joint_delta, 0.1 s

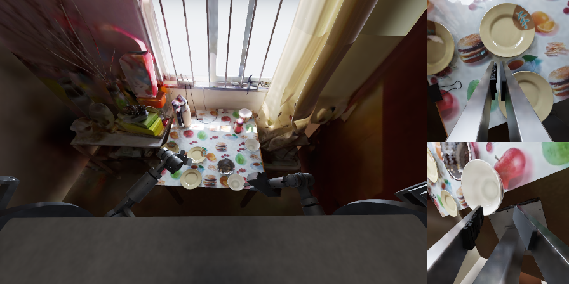R joints 86 -88 -82 -101 19 82 34, 354 -211 120, 21 44 -87, -38 -79 -49, 40. L joints 70 100 -69 -73 15 76 -16, 549 190 110, 39 -17 -91, -40 -91 -1, 4. Torso joints 224. Base. Camera 62 2 976, 59 -1 -81, -1 -100 0

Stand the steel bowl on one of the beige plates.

R500500500500500500500501 L500500500500500500500501 B509502500
